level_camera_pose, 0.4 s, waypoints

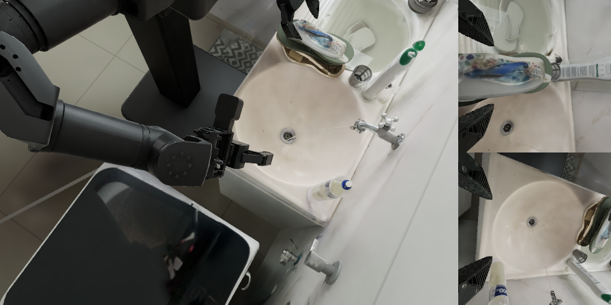R 72 796 228, 47 84 29, 85 -34 -40, 95. L 281 884 653, 57 74 -36, -57 5 -82, 95. Camera 996, 1 96 26, 100 -1 0
R518699307547584529585466460095 L570721413557574464443505418095

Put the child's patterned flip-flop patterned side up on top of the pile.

R518699307547583529585466460095 L566705415557574464443505418095
